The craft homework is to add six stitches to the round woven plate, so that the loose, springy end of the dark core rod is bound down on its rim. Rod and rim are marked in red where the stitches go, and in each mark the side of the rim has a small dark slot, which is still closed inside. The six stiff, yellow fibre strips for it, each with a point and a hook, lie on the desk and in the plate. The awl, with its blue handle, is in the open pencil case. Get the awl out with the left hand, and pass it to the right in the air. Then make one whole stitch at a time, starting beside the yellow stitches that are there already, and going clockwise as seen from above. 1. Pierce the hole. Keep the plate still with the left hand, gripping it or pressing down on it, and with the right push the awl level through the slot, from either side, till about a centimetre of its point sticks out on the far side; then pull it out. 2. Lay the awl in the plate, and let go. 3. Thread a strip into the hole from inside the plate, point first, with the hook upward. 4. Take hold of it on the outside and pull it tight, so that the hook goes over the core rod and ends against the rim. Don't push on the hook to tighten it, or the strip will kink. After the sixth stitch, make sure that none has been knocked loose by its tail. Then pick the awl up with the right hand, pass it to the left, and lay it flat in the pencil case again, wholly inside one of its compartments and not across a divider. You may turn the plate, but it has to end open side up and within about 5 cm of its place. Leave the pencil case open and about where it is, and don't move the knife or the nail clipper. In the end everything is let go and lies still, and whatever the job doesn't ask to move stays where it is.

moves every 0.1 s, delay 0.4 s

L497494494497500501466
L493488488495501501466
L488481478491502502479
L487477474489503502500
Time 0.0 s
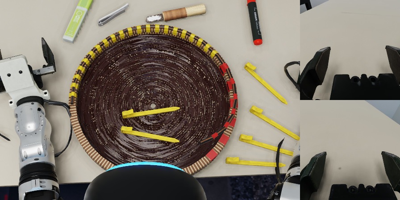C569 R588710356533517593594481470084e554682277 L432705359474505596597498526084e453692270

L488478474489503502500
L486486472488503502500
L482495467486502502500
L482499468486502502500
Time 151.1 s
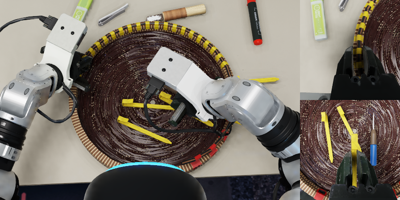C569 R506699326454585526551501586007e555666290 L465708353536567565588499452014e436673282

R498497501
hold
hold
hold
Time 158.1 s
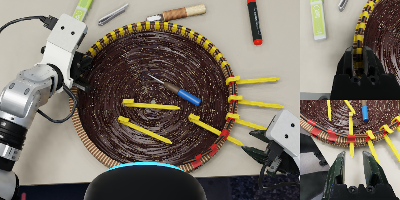C569 R538699309430557543551499586025e578658245 L466708353536567565588499452014e436673282

R501501498
R501501499
hold
hold
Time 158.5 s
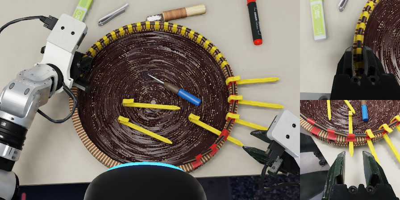C569 R538699309430557543551499586025e578658244 L466708353536567565588499452014e436673282

hold
hold
R497506501
R494512502
R490519504500499500500
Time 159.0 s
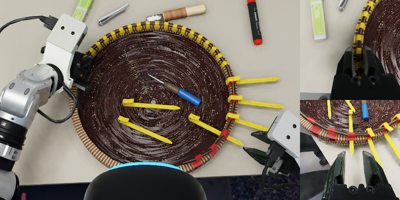C569 R538700308430557542552500586025e578658245 L466708353536567565588499452014e436673282

R488524504
R488521504
R489517503
R494510501498500499475
R497506500499500499475
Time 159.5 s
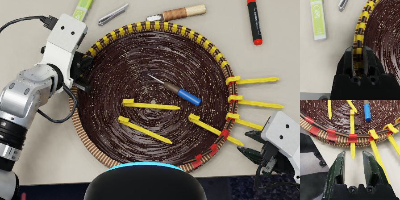C569 R536703310429557542550499587025e578661246 L466708353536567565588499452014e436673282

R500503499499500499486
R499502499499500499494
R499502498499500500494
R500502498499500500494
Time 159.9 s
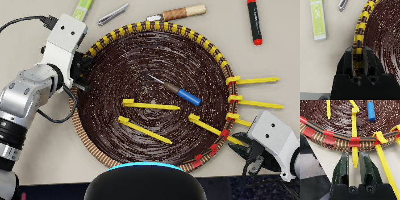C569 R532708311429557541550500587011e576666249 L466708353536567565588499452014e436673282

R502502496501500502494
R505503495502500505494
R511503493505500509494
R517504490507500512494
R522504488506500509494
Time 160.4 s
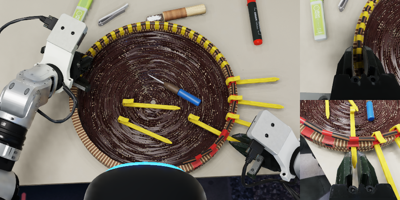C569 R532708311429557542550499587007e576666248 L466708353536567565588499452014e436673282

R523503488504500505494
R517502491
R514501493
R512500493
